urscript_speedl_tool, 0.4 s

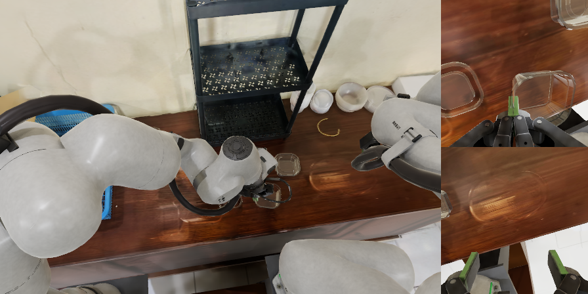R 456 747 357, 0 100 0, 99 0 -14, 91. L 115 920 292, 22 97 -3, 97 -22 -12, 1. Camera 978, 0 89 46, 100 0 0

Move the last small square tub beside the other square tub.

speedl(in_tool([0.000, 0.000, 0.000, 0.00, 0.00, 0.00]), a=5) # right
rq_move(0) # right
speedl(in_tool([0.001, 0.007, 0.064, 0.00, -0.01, 0.00]), a=5) # left
rq_move(255) # left
